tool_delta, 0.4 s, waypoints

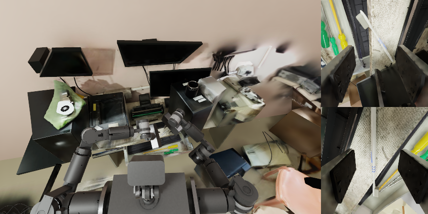R 70 995 588, -19 96 19, 66 26 -70, 46. L 3 976 523, 25 85 47, -26 -41 88, 44. Camera 1056, 1 77 63, 100 -1 0

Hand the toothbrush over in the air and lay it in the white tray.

R501495519500501500482 L500498500500500499501
